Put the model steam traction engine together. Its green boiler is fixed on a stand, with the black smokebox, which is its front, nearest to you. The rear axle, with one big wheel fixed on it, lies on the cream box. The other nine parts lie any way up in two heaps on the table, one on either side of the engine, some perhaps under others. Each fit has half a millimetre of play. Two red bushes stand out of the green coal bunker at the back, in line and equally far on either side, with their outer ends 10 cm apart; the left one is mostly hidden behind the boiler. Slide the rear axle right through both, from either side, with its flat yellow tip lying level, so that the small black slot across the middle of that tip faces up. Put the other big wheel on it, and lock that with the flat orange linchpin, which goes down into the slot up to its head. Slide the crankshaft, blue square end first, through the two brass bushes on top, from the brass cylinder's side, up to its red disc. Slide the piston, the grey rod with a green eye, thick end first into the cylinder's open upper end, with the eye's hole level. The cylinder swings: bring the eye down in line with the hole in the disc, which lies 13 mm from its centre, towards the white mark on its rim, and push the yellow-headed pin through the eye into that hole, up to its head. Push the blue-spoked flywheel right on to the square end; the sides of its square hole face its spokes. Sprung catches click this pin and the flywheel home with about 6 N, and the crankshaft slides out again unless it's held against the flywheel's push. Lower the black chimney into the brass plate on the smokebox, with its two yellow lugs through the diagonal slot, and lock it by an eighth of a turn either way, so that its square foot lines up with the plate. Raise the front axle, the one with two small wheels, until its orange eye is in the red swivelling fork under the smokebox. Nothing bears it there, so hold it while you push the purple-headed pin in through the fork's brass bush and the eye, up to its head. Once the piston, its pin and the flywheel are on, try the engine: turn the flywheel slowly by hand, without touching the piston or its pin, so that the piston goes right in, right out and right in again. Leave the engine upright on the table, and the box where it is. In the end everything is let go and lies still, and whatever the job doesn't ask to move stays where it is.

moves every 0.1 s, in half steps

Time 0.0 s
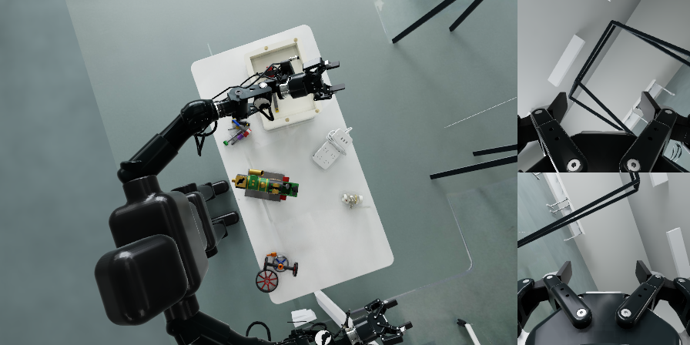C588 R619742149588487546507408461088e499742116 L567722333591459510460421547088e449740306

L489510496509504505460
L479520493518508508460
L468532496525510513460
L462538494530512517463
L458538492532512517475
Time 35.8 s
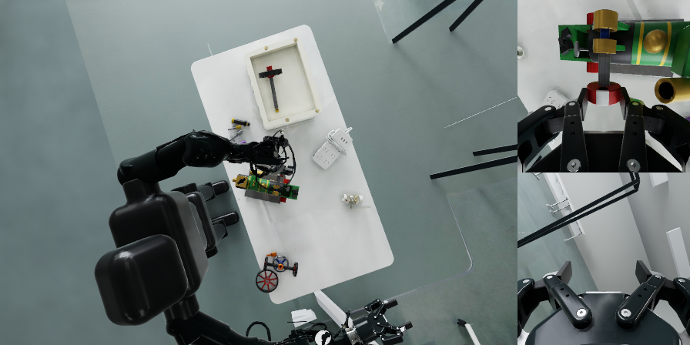C588 R619742149588487546507408461088e499742116 L521803261523595480595474485042e463696275

L498500482500510500490
L496500480500506500490
L494502475
L494502479
L500500500500500500490
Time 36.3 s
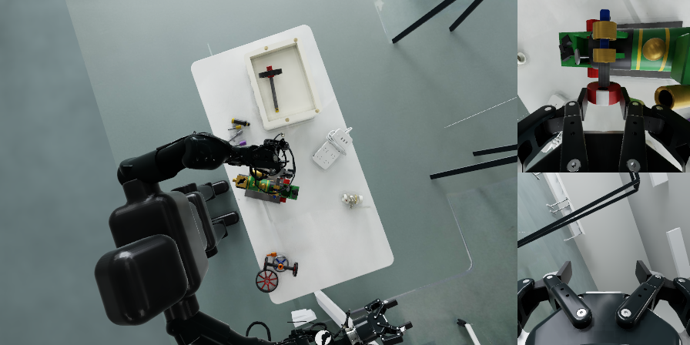C588 R619742149588487546507408461088e499742116 L520803259523595480595474482042e463695273

L500500500
hold
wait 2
L497500495
L497502489
L496502486497502501490
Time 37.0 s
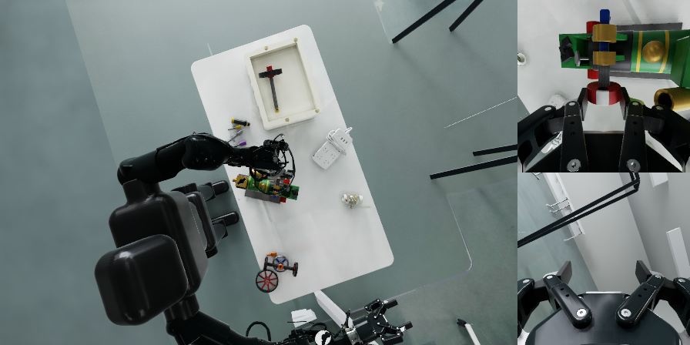C588 R619742149588487546507408461088e499742116 L520803258523595480595474482042e463695273

L496502486
L496502486
L499502485
L499500483e498504512
L500500500500500500490
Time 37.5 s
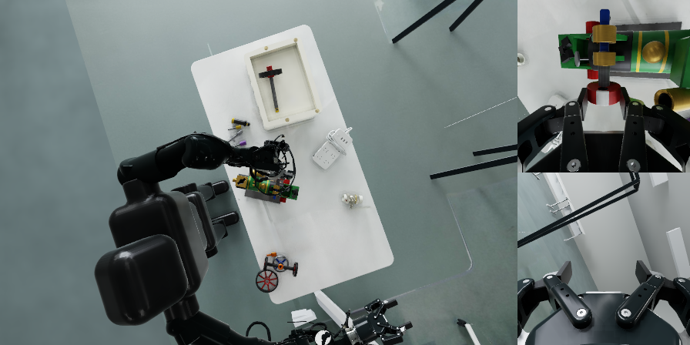C588 R619742149588487546507408461088e499742116 L520803258522596481595474482042e463696274

hold
hold
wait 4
L497500495
L497500489500502500490
L497500489
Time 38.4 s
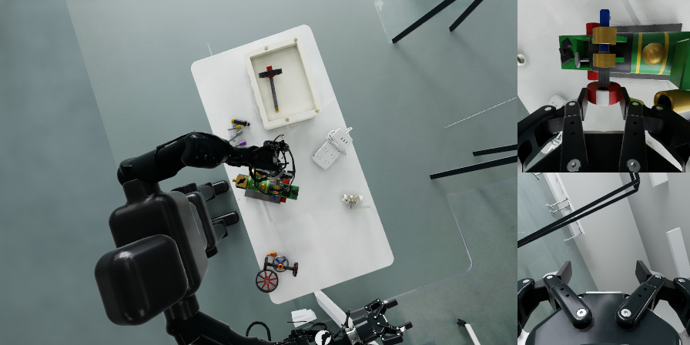C588 R619742149588487546507408461088e499742116 L520803257523595481595474482042e463696274

L497502489
L497500489
L500500487
L500500487
L500500500
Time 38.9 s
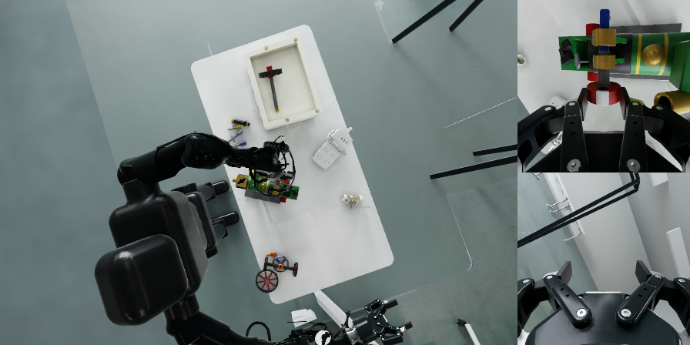C588 R619742149588487546507408461088e499742116 L520803257523596481595474482042e463695274

L500500500500500500490
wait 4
L499500497
L497502495497500501490
L497502495
L498502493
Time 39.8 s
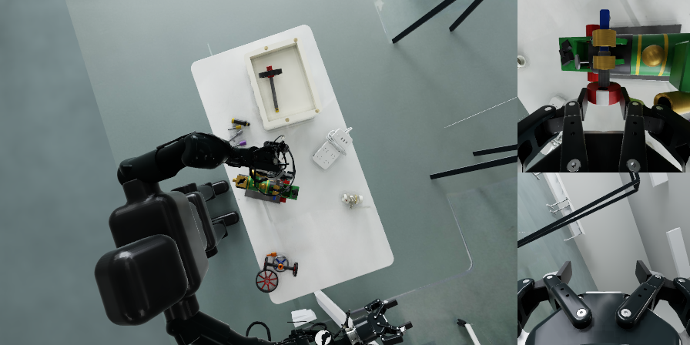C588 R619742149588487546507408461088e499742116 L520803257522595480595474482042e463696274

L499500491
L501500492
L499500491
L499498491
L497500491
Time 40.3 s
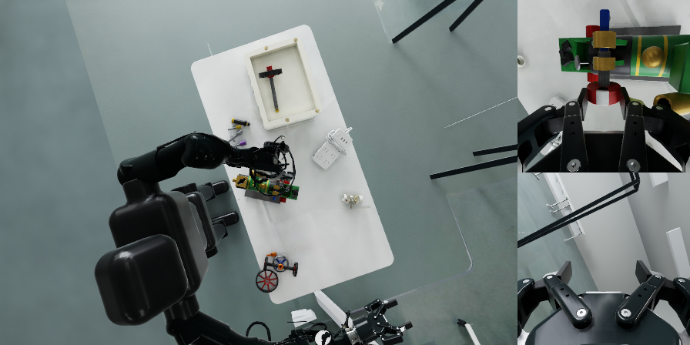C588 R619742149588487546507408461088e499742116 L520803257522596481595474482042e463696274

L495502490
L495502490e499502510
L496504492e499504510
L500500500500500500490
hold
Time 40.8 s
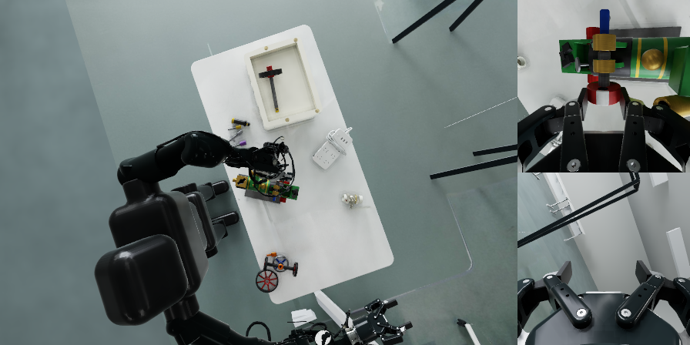C588 R619742149588487546507408461088e499742116 L520803256523595481595474482042e463696275

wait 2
L499500497
L497500495
L497502495
L499504496
L501502498
L501500496
L501498496
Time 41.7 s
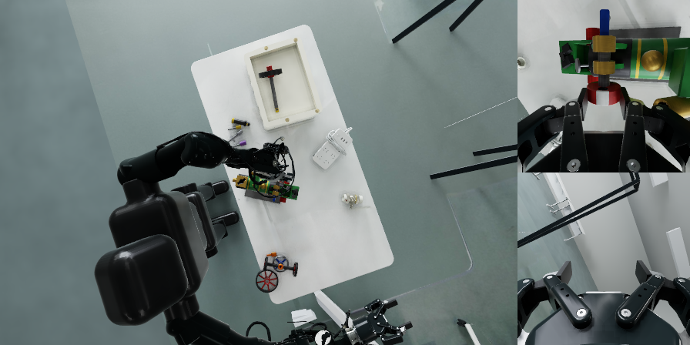C588 R619742149588487546507408461088e499742116 L520803256522596481595474481042e463696275

hold
L499498497
L497500497
L496500499
L494502500
L496504501
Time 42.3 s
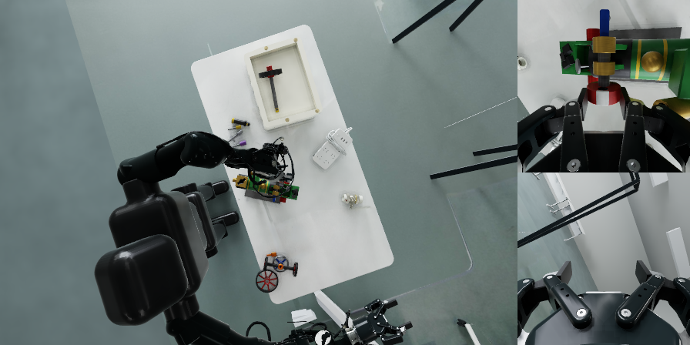C588 R619742149588487546507408461088e499742116 L520803255523595481595473482042e462695275

L496504499
L498504499
L500502500e501506509
Le501506511
L498500499
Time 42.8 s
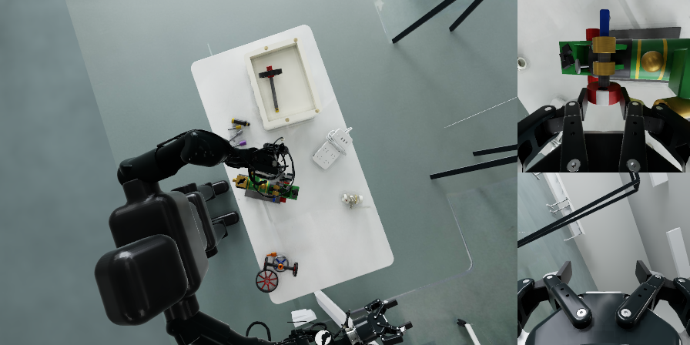C588 R619742149588487546507408461088e499742116 L520803255523596481595474481042e462696276

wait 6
L499502497
L497502495
L497502489
L500500500
hold
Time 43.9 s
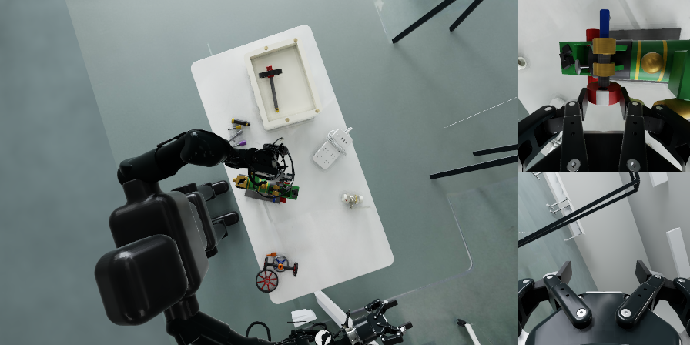C588 R619742149588487546507408461088e499742116 L519803255523596481595474482042e462696276

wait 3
L499500497
L497500495
L500500494
L502500494
L502498494
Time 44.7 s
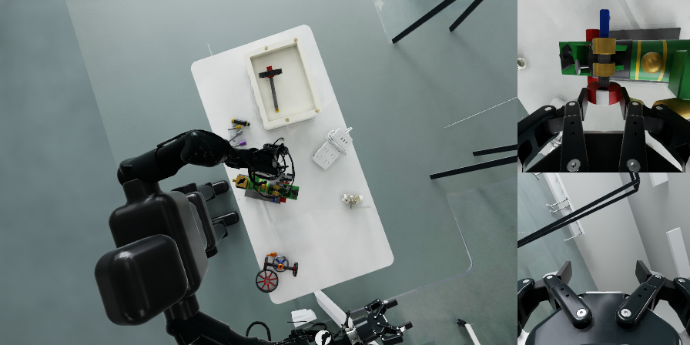C588 R619742149588487546507408461088e499742116 L520803255522596481595474481042e462696276

L500496494
L497498495
L496498494
L496500494
L493502496
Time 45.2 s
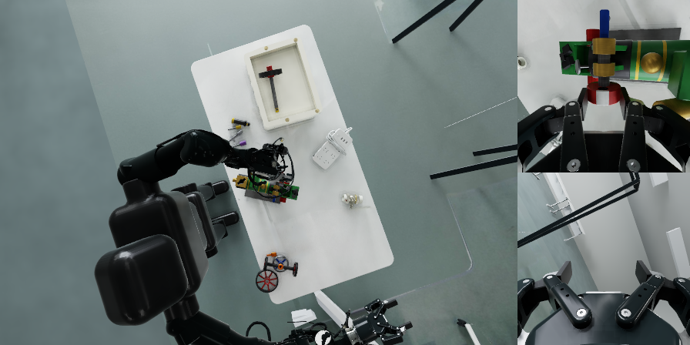C588 R619742149588487546507408461088e499742116 L519803255523596481595474482042e462696276

L495504496
L496504494
L497504495
L500504494
L502502494
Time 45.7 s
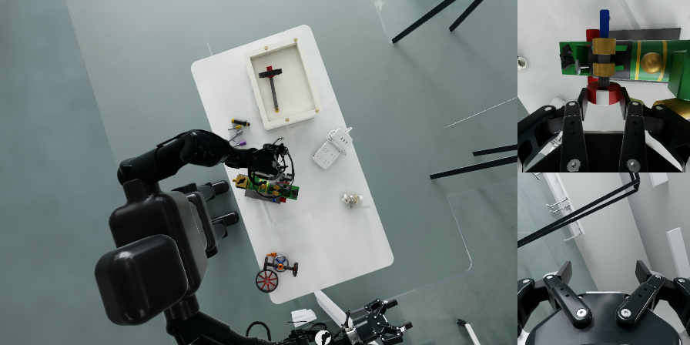C588 R619742149588487546507408461088e499742116 L519803255523596481595474482042e462696276

L502500494
L500500494
L497502495
L497502495
L497500495
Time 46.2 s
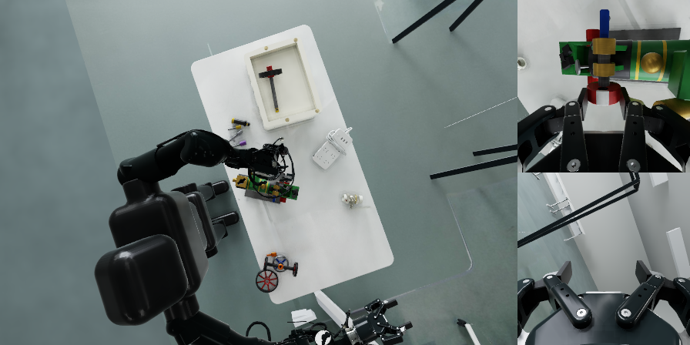C588 R619742149588487546507408461088e499742116 L519803255523596481595474482042e462696276

L497500495
L497502495
L497502495
L497500495
L497500495
L497502495
L497502495
L497500495
L497500489
L497502484
L496502480
L495502477
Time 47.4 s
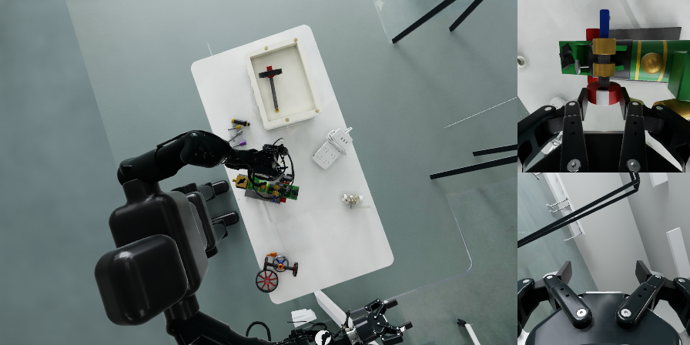C588 R619742149588487546507408461088e499742116 L519803255523596483595474482042e462695275

L496502475
L500500500500500500490
L500500500
hold
hold
